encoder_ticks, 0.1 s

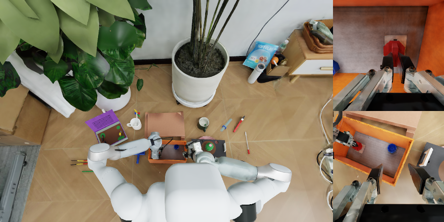R joints -36 39 -41 129 94 -27 61, 313 -64 248, 39 26 -88, 30 -94 -15, 44. L joints 4 -52 75 -90 48 -24 55, 353 140 81, 0 0 -100, 9 100 0, 8. Camera 44 59 1506, 41 0 -91, -5 -100 -2
1640,2494,1583,3521,3121,1744,2747,44,2089,1458,2899,1018,2596,1774,2670,8

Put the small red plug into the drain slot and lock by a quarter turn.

1642,2570,1599,3494,3210,1775,2898,43,2090,1457,2899,1018,2596,1775,2669,0
